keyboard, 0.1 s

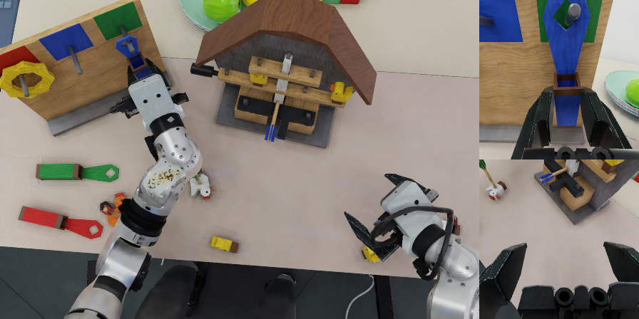R 196 677 106, -50 60 63, 74 -8 66, 82. L -158 673 315, -43 9 90, 90 0 43, 25. Camera 820, 0 97 24, 100 0 0

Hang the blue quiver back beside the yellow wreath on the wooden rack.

L> d2 s4 x25
